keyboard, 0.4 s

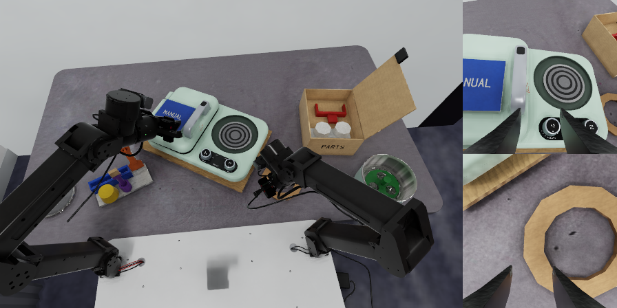R 121 797 342, -12 97 21, 87 0 50, 35. L -162 584 433, 47 60 64, 87 -20 -45, 35. Camera 865, -1 87 50, 100 1 0

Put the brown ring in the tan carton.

R> a8 f47 w13 e1
